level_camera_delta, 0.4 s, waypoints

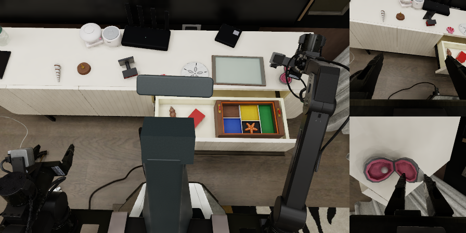R 482 849 548, 20 81 54, 27 -58 77, 31. L -338 693 167, 3 41 91, 99 -14 3, 101. Camera 1069, 1 93 36, 100 -1 0

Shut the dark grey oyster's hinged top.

R487499464498500501499 L500500500500500500500
